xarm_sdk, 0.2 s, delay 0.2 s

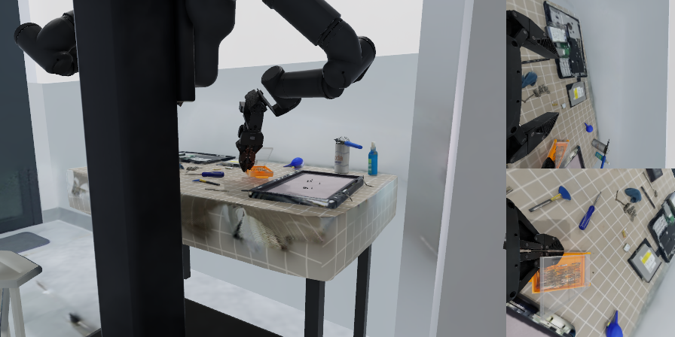R 243 -18 48, 27 36 -89, 74 -67 -5, 4. L 266 335 257, 80 -20 -57, -24 -97 0, 108. Camera -715 -698 253, 81 55 -18, 56 -83 0
right.set_servo_cartesian([242.6, -18.5, 47.9, -176.9, -26.8, 46.3])
right.set_gripper_position(29)
left.set_servo_cartesian([266.0, 334.8, 257.2, 179.6, -55.1, -13.8])
left.set_gripper_position(850)

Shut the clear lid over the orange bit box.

right.set_servo_cartesian([241.4, -12.9, 27.9, -180.2, -25.4, 48.3])
right.set_gripper_position(0)
